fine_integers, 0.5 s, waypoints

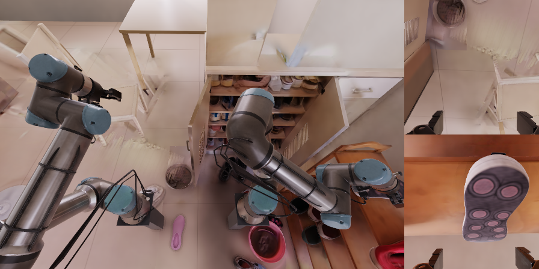R 20 -794 565, 1 -79 -62, 100 1 -1, 87. L 371 368 697, 50 -2 -87, -3 100 -3, 87. Camera -181 -34 1244, 56 -1 -83, 0 -100 1
1961,-79436,56471,16667,16948,-8149,8733,37088,36823,69697,-448,26174,-359,8744

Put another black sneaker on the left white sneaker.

4109,-76460,51336,14855,14963,-9924,8760,37088,36823,69699,-448,26174,-359,8749
